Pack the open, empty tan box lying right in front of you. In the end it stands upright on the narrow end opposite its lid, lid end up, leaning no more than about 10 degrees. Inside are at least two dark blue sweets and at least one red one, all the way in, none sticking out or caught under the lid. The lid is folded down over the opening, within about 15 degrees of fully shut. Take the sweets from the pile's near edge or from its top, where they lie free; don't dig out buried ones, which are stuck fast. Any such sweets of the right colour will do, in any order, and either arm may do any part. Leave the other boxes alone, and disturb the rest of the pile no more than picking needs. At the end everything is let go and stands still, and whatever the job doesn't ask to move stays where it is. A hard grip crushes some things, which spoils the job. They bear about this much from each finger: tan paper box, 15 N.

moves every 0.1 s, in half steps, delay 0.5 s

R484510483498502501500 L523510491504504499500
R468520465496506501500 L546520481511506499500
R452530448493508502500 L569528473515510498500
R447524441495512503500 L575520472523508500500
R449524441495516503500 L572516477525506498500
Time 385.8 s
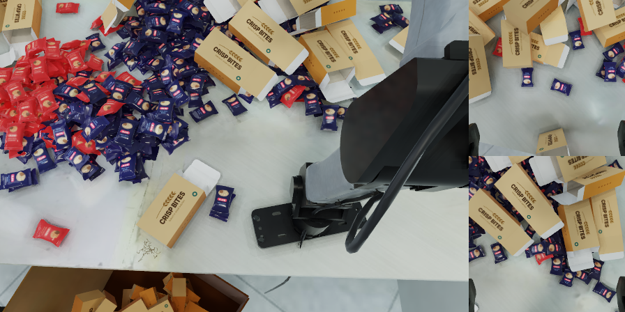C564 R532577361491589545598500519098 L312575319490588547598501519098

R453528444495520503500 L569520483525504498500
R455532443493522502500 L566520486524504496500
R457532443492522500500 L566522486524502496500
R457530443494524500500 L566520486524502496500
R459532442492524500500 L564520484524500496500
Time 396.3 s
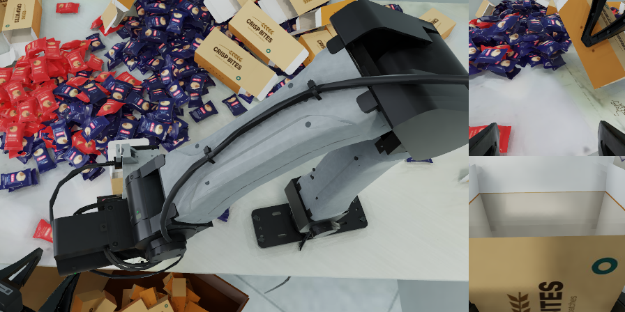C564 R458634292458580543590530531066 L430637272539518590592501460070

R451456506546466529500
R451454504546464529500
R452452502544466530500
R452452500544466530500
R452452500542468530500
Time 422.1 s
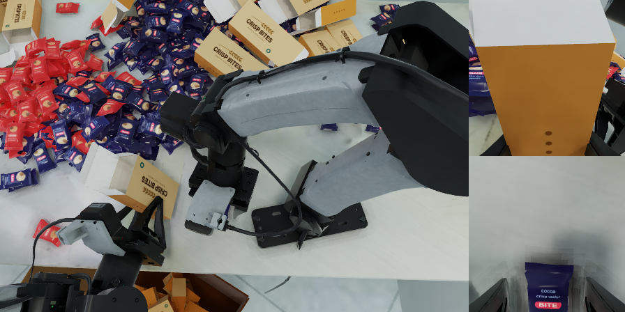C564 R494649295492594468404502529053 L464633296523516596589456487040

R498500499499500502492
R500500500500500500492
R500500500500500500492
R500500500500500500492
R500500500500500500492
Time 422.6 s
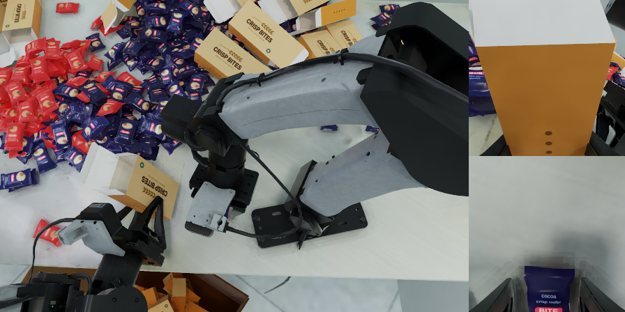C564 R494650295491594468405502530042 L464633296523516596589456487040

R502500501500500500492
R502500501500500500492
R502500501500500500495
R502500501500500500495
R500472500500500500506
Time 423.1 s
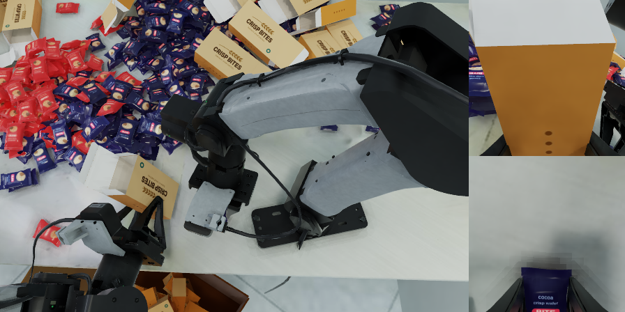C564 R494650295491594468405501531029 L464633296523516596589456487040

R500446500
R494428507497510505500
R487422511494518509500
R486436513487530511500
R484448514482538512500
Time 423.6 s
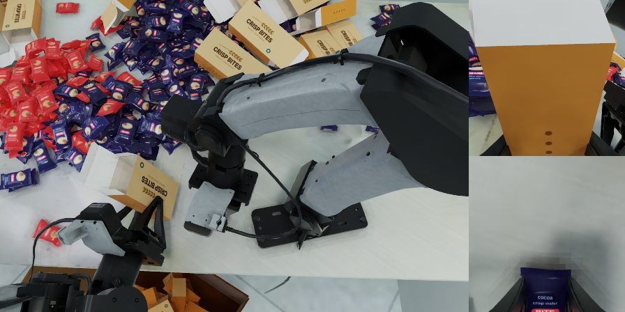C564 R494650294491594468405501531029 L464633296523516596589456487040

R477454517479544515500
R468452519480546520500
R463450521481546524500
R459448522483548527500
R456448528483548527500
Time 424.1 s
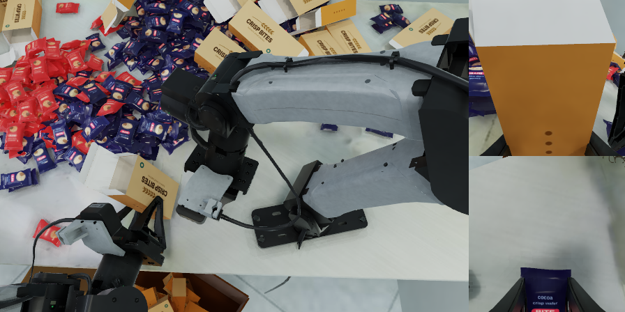C564 R491639297480592467409495542029 L464633296523516596589456487040

R453448529482548528500
R455450532482548528500
R455450532484550529500
R455450532484550529500
R457454532482550528500
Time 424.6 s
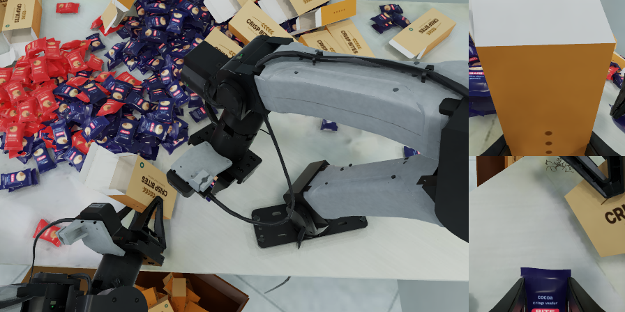C564 R487632301459585466427492567029 L464633296523516596589456487040

R455452536480552528500
R455452538482552528500
R454450540482552528500
R454448542484552529500
R453446544484552531500
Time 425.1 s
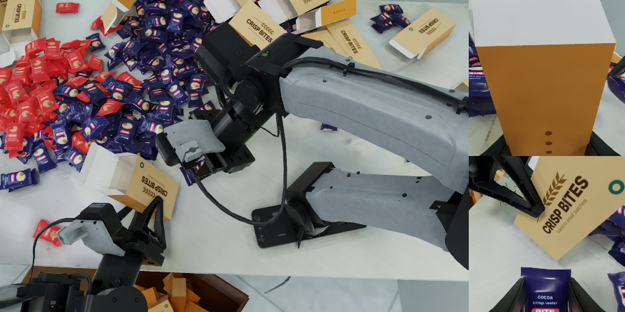C564 R481625305439574474451490587029 L464633296523516596589456487040

R453444544486552531500
R456444549489552528500
R458444551491554529500
R465448549496546524500
R471456546499538520500
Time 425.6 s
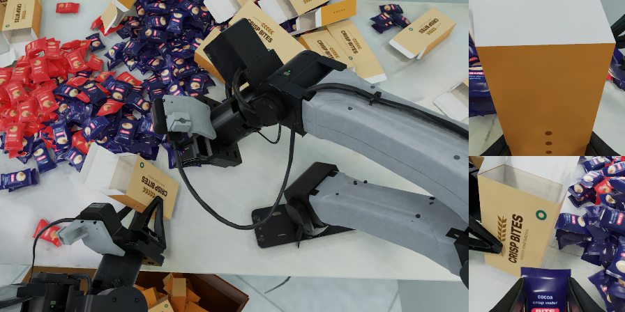C564 R475619309423563487481498598029 L464633296523516596589456487040

R479460542504528518500
R483466535507520514500
R487470526509514513500
R488472522510510511500
R489474520512508511500
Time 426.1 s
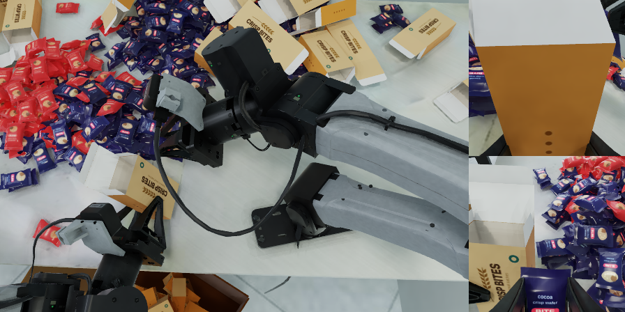C564 R470614313416554501506507600029 L464633296523516596589456487040

R489476520512506509500
R490476516510504509500
R491482512507504506500
R494486507505502505500
R497490503
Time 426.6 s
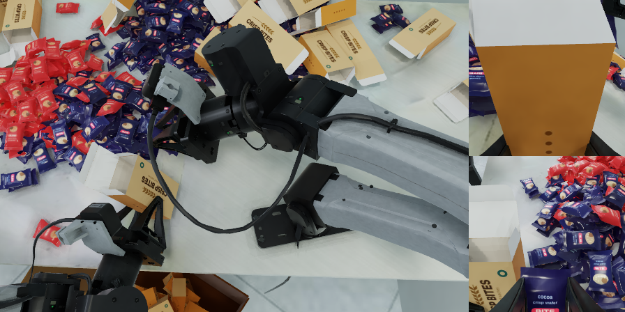C564 R469613315415552506512508599029 L464633296523516596589456487040

R499494502
hold
hold
hold
R486490482498500499500
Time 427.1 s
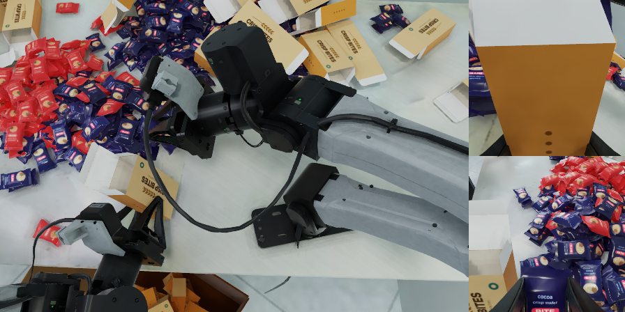C564 R468611317413549510514505599029 L464633296523516596589456487040

R473480462496502501500
R461470444493504502500
R455458449493510504500
R450458460493518504500
R447462466492520506500
R443488481495520505500
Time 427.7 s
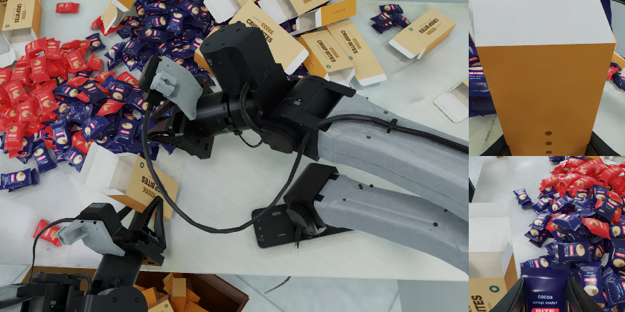C564 R466611313413550507512506599029 L464633296523516596589456487040

R441508495497520503500
R458516503498518506500
R473518499500514508500
R492514500500510508500
R498512499500506506500
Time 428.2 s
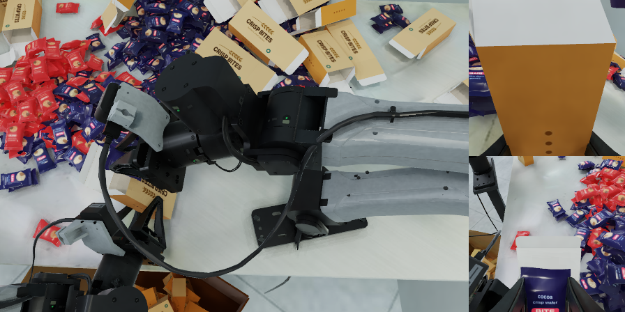C564 R457606299413549503509510599029 L464633296523516596589456487040

R499508502501506504500
hold
hold
hold
R502504501501502502514
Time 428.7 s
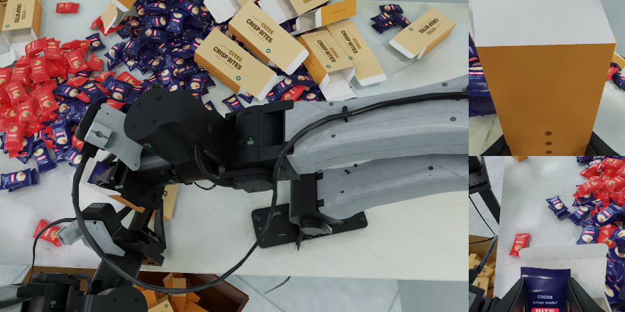C564 R452612298414550508516511598029 L464633296523516596589456487040

R502504501502500501511
R502502501500500500507
hold
hold
hold
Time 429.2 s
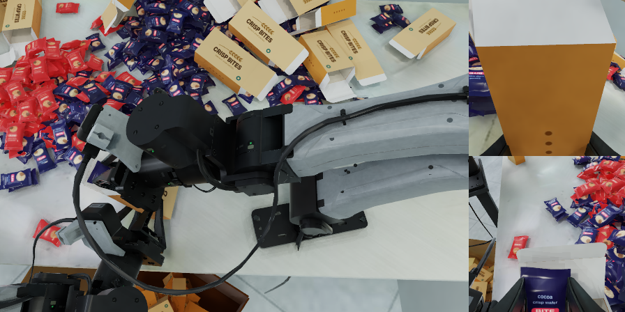C564 R452612298413548510517511598033 L464633296523516596589456487039

R519480499
R536464497
R541446492499500496500
R536438491499500487500
R502446486498502475500
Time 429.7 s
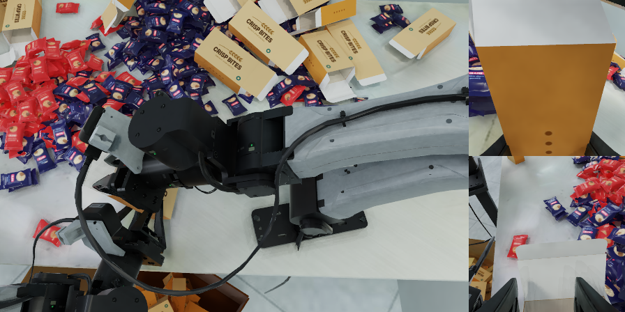C564 R452612298413548510517511598040 L464633296523516596589456487039

R477460486497504464500
R456482485498506454500
R450498487497508450500
R448504486496508451500
R448506486496508453500
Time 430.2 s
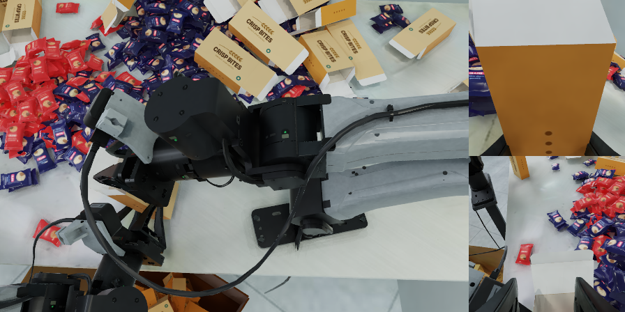C564 R456597296411544510516511598040 L464633296523516596589456487039

R446510486498508454500
R444520483498506452500
R447528482498506452500
R451530483497506450500
R455540482497506450500
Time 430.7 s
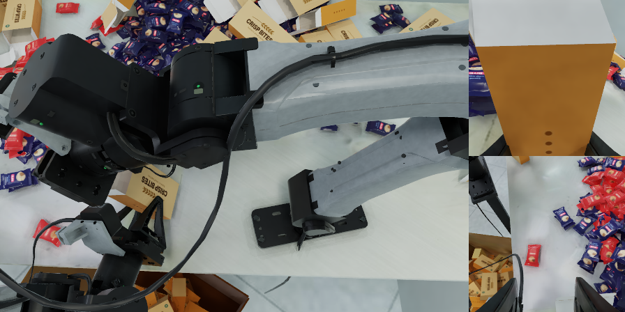C564 R441592292424564510521509597040 L464633296523516596589456487039

R459548483497506450500
R473570485498506452500
R483586485498504452500
R499598487498504458507
R504600491499502465507
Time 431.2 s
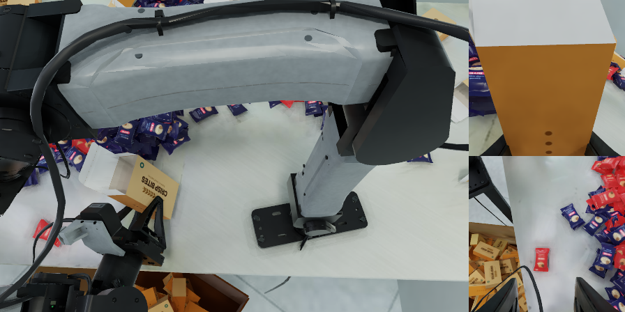C564 R423592289440580510525506597040 L464633296523516596589456487039

R514602493499502473508
R516604494497500479500
R514612493496500482506
R506602493497500487500
R500574494496500491500
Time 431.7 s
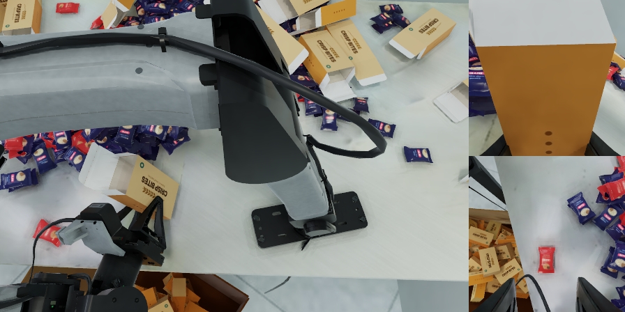C564 R415604286458590511529502596046 L464633296523516596589456487039

R496564493498500493500
R500560494498500493500
R505564495496500491500
R508564494497500489500
R508556494497500489500
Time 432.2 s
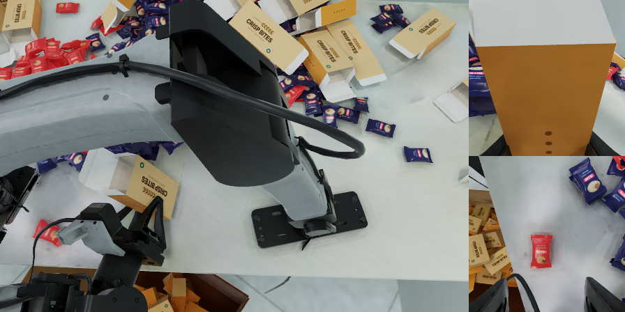C564 R417620286465593512530499595054 L464633296523516596589456487039

R507552496497500489506
R509548496499500487506
R512548495499498487500
R516550496497500487500
R516550496497500487500
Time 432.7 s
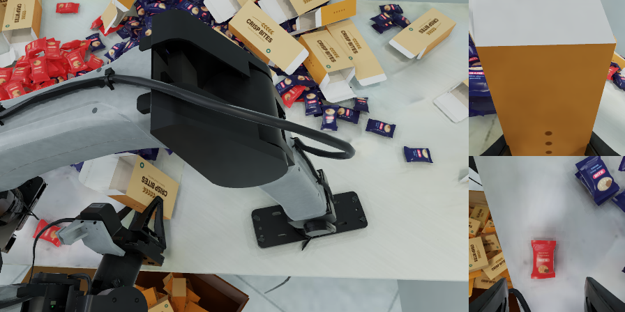C564 R416627286464593511530500595054 L464633296523516596589456487039

R516542496499500487500
R513536497499498487500
R516534496499498487500
R516532496499498487500
R518532496499498487500
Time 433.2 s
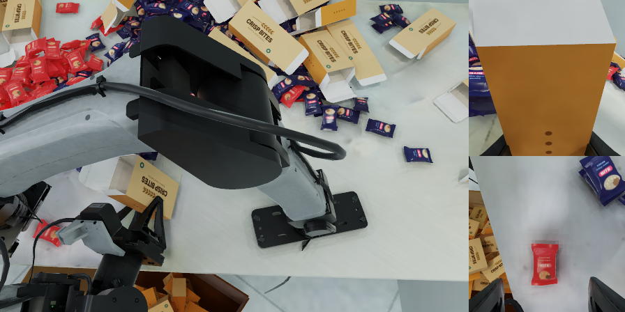C564 R416630286464593511530500595059 L464633296523516596589456487039

R518534496500498485500
R518530496499498487500
R515522498499498489500
R511508497498500493500
R506500500
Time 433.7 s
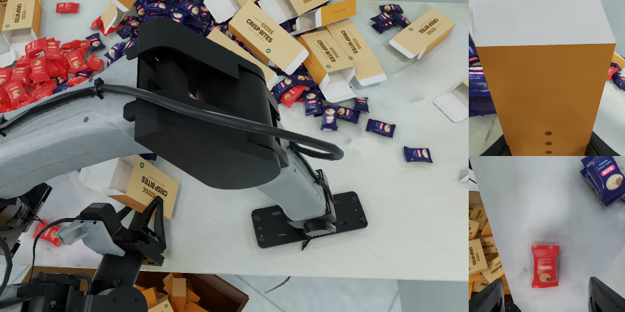C564 R415631286464593511531500595059 L464633296523516596589456487039

R504498499
hold
R498496501
R496496501
R496496501
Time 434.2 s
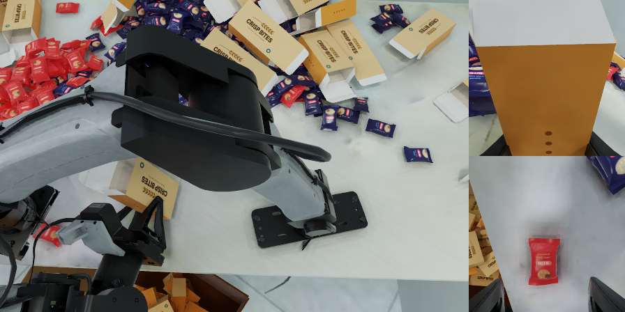C564 R417635286469595510530499595059 L464633296523516596589456487039

R496496501
R496496501
R496496501
R496496501
R492520500501500502500
R490544497501498502500
R486566498502498501495
R488580499500498500495
R485572500502498501495
R485560502
R482540504
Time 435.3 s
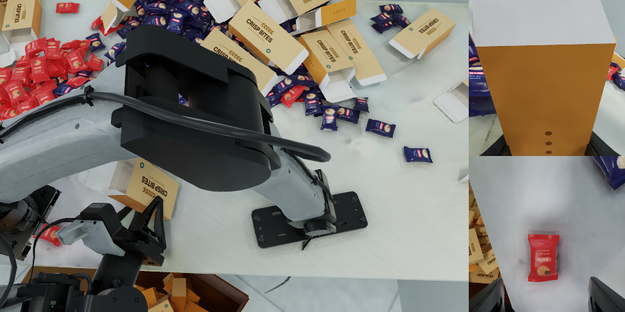C564 R417636286469595510530500595059 L464633296523516596589456487039

R486532505
R493522504
R498516506
R503514505
R503512505
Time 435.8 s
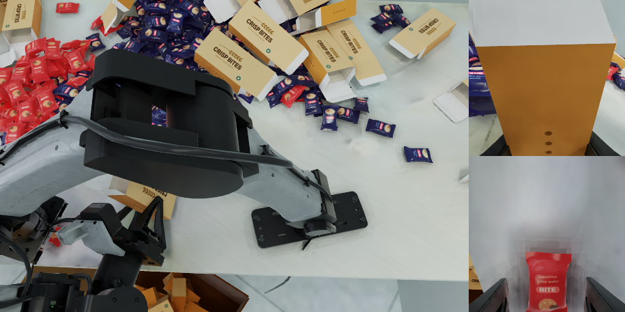C564 R415648285471595510530499595053 L464633296523516596589456487039

R505514505501498498495
R505514505501498498495
R505512505501498498492
R503510503501498498492
R502504501500498500492
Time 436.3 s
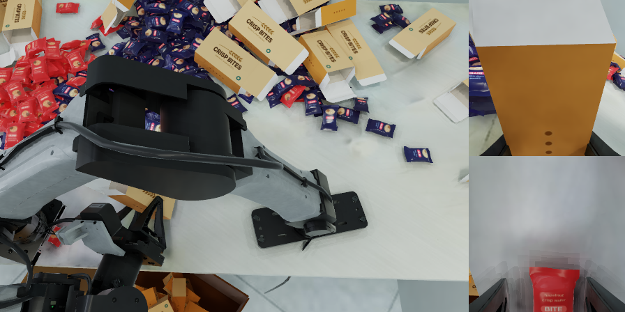C564 R413650285469595510530500595053 L464633296523516596589456487039

R500500500500498500492
R500500500500500500492
R499498502500500500492
R499498502500500500492
R499496502500500500492
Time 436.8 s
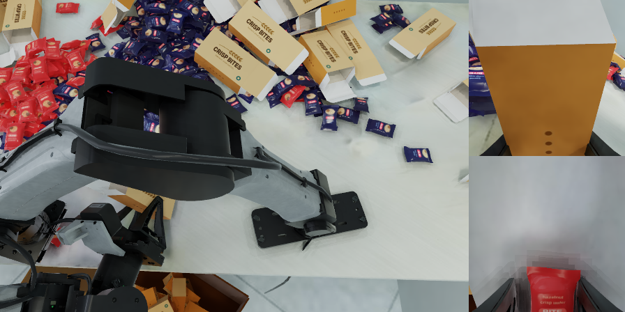C564 R414651285470595510529499596040 L464633296523516596589456487039

R499496502500500500492
R499498502500500500495
R499498502500500500495
R502470501499500502506
R504442499
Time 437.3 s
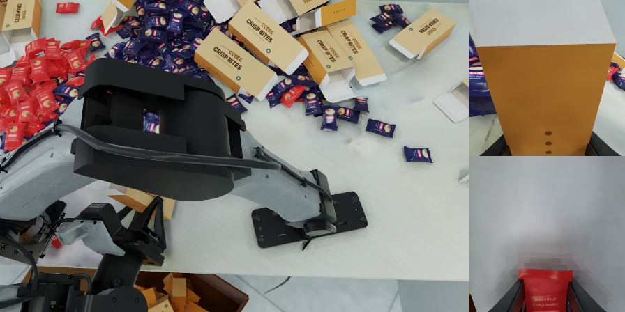C564 R414652285470595510528499596029 L464633296523516596589456487039

R506414500501500504500
R505386497500500506500
R503364497501500511500
R503358497501500513500
R511368497502500509500
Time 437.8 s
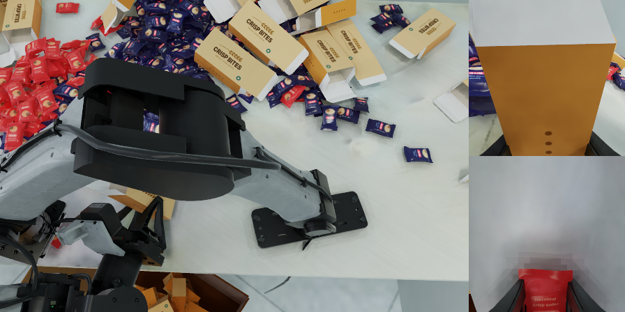C564 R415652285471595510528499596029 L464633296523516596589456487039

R517376498
R519380497503500505500
R521380497
R527378499502500507500
R531374502504500509500
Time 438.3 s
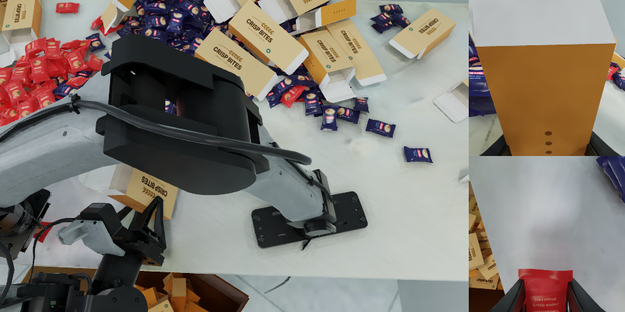C564 R414634285467594509528500596029 L464633296523516596589456487039

R543378509505498512500
R550382513506498516500
R561394526507496520500
R569406537507496527500
R577430547509496529500
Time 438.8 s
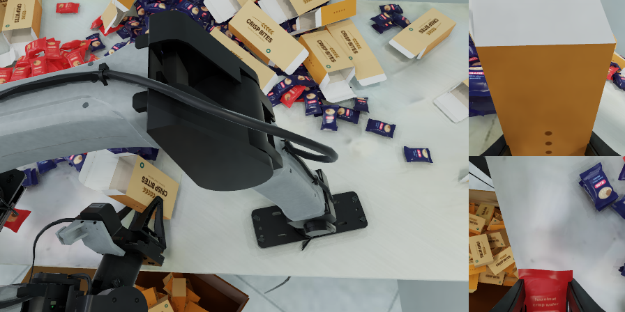C564 R415616285465593509528501596029 L464633296523516596589456487039

R569442553509496536500
R561452553510494542500
R553458549509492544500
R549462548508490548500
R546460545508490548500
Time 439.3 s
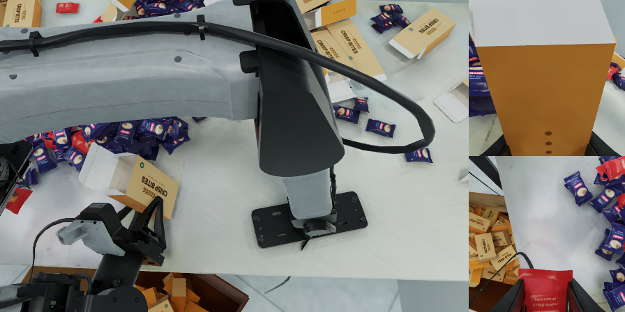C564 R427601289457590510525502597029 L464633296523516596589456487039

R547462543508488550500
R545462541508486550500
R546474539508486548500
R547482535509486546500
R542496528508484541500
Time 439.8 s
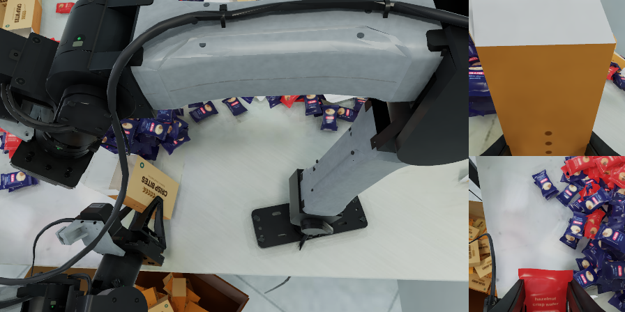C564 R444600301442580513524501597029 L464633296523516596589456487039

R538502522508484539500
R518492509508484533500
R510492501507484529500
R504488499507484527500
R510496503508486525500
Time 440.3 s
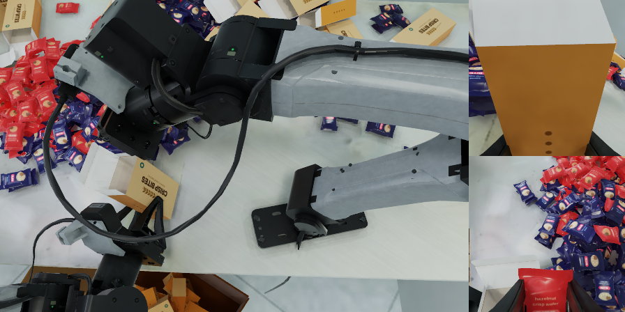C564 R458602312427566515523504597029 L464633296523516596589456487039

R510496503507490522500
R502488499507490520500
R499484496508490519500
R501484498508490519500
R502488501506492516500
